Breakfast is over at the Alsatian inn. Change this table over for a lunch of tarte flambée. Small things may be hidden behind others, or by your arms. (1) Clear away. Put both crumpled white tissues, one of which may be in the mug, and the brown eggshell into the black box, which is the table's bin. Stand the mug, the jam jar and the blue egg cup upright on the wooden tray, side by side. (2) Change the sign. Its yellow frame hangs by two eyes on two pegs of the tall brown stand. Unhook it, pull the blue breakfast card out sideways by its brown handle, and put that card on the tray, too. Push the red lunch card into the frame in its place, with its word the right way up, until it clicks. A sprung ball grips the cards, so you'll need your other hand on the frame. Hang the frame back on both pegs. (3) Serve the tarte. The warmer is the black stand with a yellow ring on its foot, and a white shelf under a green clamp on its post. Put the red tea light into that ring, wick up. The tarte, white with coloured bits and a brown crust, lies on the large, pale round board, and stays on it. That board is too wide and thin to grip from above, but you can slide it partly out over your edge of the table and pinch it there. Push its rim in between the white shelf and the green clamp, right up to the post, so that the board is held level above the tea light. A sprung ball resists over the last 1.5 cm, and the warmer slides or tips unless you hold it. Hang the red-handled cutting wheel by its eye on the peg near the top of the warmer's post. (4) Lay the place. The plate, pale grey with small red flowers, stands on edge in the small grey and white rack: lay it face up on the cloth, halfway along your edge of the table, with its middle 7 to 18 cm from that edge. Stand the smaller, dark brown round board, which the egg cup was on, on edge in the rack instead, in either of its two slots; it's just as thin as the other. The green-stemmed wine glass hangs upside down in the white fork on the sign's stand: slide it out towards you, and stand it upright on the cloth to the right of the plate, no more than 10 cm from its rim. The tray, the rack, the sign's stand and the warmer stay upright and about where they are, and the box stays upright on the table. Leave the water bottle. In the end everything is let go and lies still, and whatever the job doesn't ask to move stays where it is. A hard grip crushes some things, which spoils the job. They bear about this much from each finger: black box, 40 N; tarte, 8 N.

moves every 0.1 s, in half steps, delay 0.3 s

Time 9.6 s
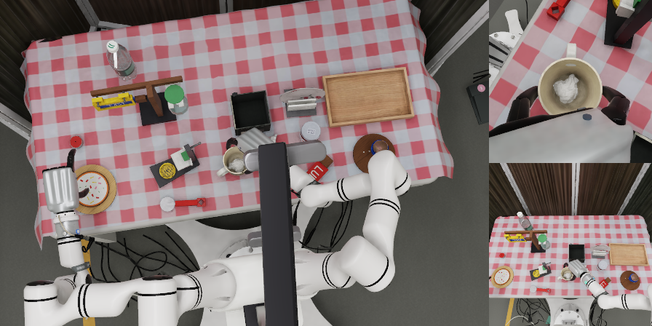C580 R491936331460586470439499579080e584856308 L385900317517581556478448582103e387834235

R502462500
R496436510511494498490
R493420519521490497490
R489412529531484497490
R488414535539478494490
R490444525527486498490
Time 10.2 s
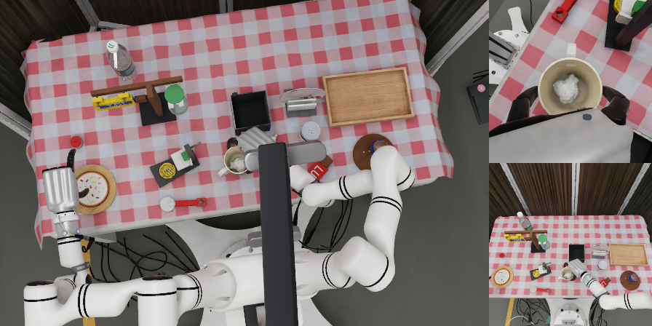C580 R491926331464589473436497576080e584849311 L385900317517581556478448582103e387834235

R494478509508498501490
R498494502
R498492502
R496492501
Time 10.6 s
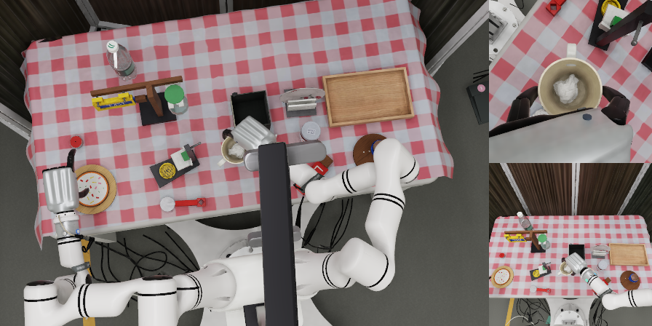C580 R490916336468594485429487569080e584842313 L385900317517581556478448582103e387834235

R495492503
R497494504
R498496502
hold
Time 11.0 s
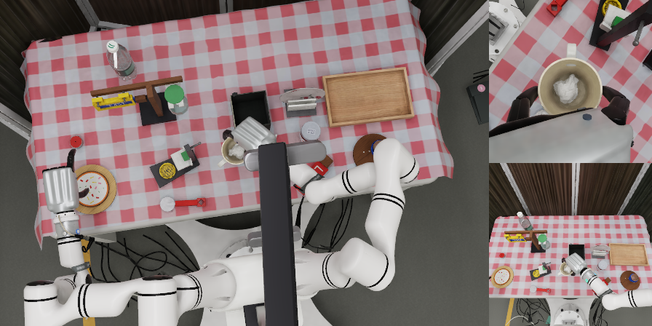C580 R490916335468594485429487569080e584842314 L385900317517581556478448582103e387834235

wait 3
R498476510514492498490
R495454519527484494490
R495442532536480492490
R498438536540478488490
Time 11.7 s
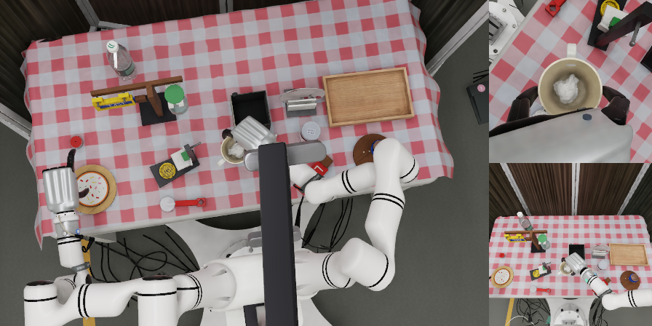C580 R490914336468594488427484567080e584840314 L385900317517581556478448582103e387834235

R503448541543478485490
R505458543541478482490
R510476550540480480490
R515484557542480478490
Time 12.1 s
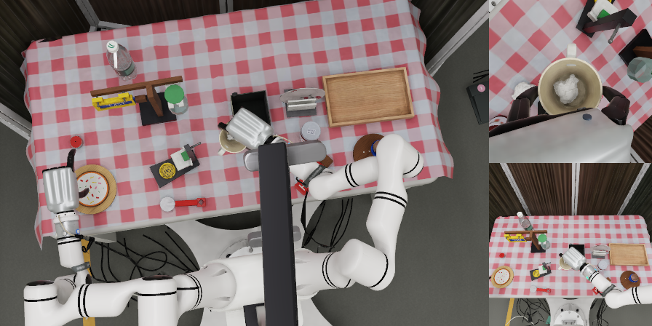C580 R489903342475596508418474551080e584833315 L385900317517581556478448582103e387834235

R521500560541482474490
R522510564539484472490
R526522567537486470490
R528528567540486468490
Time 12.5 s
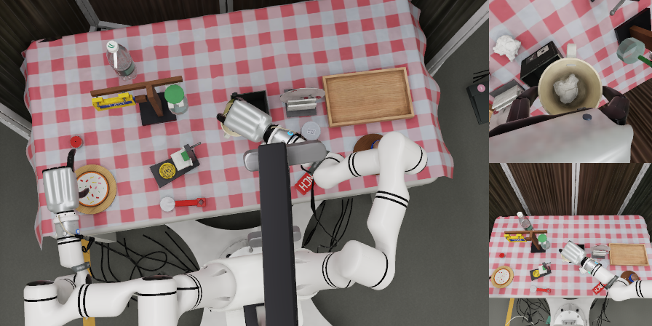C580 R490898352485593534408475529080e584826316 L385900317517581556478448582103e387834235

R528534565537486470490
R526536563535486469490
R525534559539488470490
R521532548541490474490
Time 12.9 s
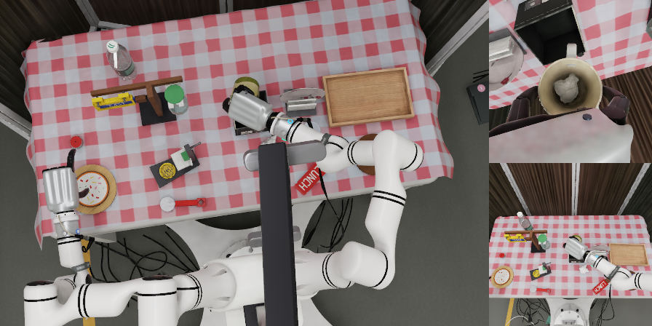C580 R496902366499581558401490513080e581826316 L385900317517581556478448582103e387834235

R511528518543494485490
R505520495546498491490
R500522478543502499490
R500520476544502501490
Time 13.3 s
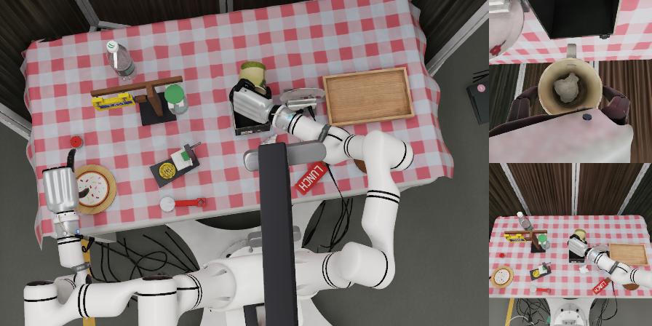C580 R500907377508554584400509504080e577834317 L385900317517581556478448582103e387834235

R500524476545502499490
R500524476545502499490
R500524476545500499490
R500522478545500499490
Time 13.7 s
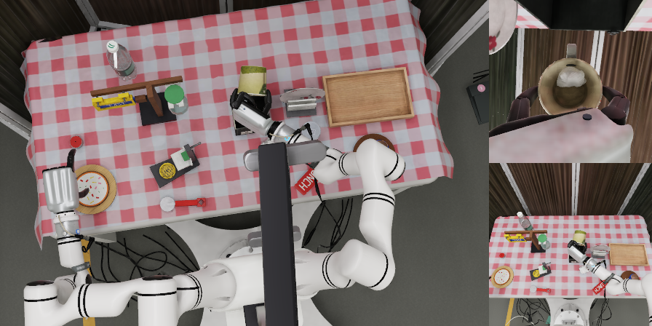C580 R500910374509526596401510507080e576848314 L385900317517581556478448582103e387834235

R499520482537500498490
R499516484531500499490
R500508490518500499490
R499502494506500499490
